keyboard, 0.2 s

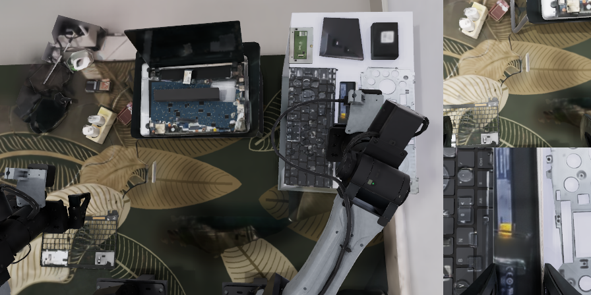R 177 671 129, 6 88 48, 100 -3 -8, 36. L -419 646 -3, 1 90 43, 100 1 -3, 98. Camera 1091, -12 98 15, 99 12 0

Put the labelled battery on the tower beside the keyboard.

R> f6 w1 k1 x36
